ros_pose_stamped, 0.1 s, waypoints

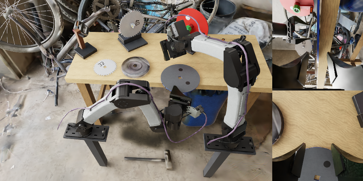R 407 -58 606, 62 34 -71, 49 -87 1, 61. L 215 -91 550, 97 -24 2, 1 -3 -100, 43. Camera -410 -17 1332, 61 12 -78, 12 -99 -6
right_pose: {position: {x: 0.4065, y: -0.0581, z: 0.6056}, orientation: {x: -0.894, y: -0.235, z: -0.369, w: 0.093}}
right_gripper: {position: 0.0606}
left_pose: {position: {x: 0.2149, y: -0.0905, z: 0.5497}, orientation: {x: -0.439, y: 0.545, z: -0.567, w: 0.435}}
left_gripper: {position: 0.0433}

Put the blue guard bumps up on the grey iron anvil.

right_pose: {position: {x: 0.4027, y: -0.0686, z: 0.6106}, orientation: {x: -0.895, y: -0.236, z: -0.366, w: 0.095}}
right_gripper: {position: 0.0462}
left_pose: {position: {x: 0.2149, y: -0.0905, z: 0.5497}, orientation: {x: -0.438, y: 0.544, z: -0.570, w: 0.432}}
left_gripper: {position: 0.0000}
